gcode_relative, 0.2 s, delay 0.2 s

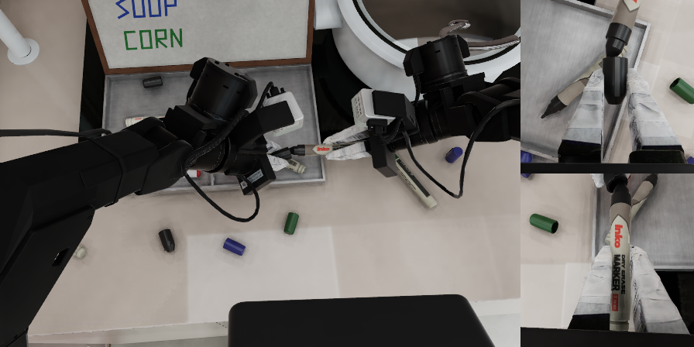R 358 -75 81, 0 83 -55, 100 0 -1, 16. L 349 4 83, 22 -62 -75, -94 -33 -1, 18. Camera 99 39 684, 35 -1 -94, -3 -100 0

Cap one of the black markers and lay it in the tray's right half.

T1 G91 G1 X0.2 Y0.1 Z-0.2 A0.0 B0.0 C0.0 S0.0
T2 G91 G1 X13.8 Y-0.5 Z2.4 A-0.1 B0.0 C0.0 S0.0
